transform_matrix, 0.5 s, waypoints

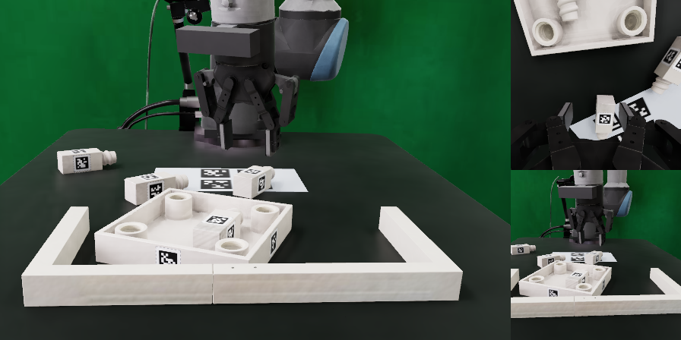R 404 -9 89, -16 8 -98, -49 -87 1, 55. Camera 1080 -62 239, -96 9 -27, 8 100 4
matrix: 0.856 -0.491 -0.164 0.404 -0.484 -0.871 0.085 -0.009 -0.185 0.007 -0.983 0.089; gripper: 0.055

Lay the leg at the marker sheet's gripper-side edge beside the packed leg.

matrix: 0.845 -0.533 -0.044 0.343 -0.533 -0.846 0.028 0.004 -0.052 -0.001 -0.999 0.090
